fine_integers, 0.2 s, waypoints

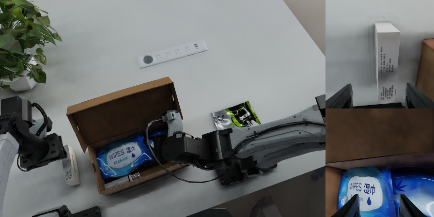R 152 -21 114, 62 52 -59, 13 -81 -58, 41. L 191 267 112, -1 -8 -100, 0 -100 8, 56. Camera -75 21 827, 40 -13 -91, -32 -95 0
15203,-2080,11358,-23563,1141,-8758,4117,19087,26742,11220,30618,51,-222,5567

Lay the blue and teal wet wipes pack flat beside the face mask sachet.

15216,-2077,11385,-23560,1143,-8758,4014,18669,27230,12929,30691,-93,-96,5604
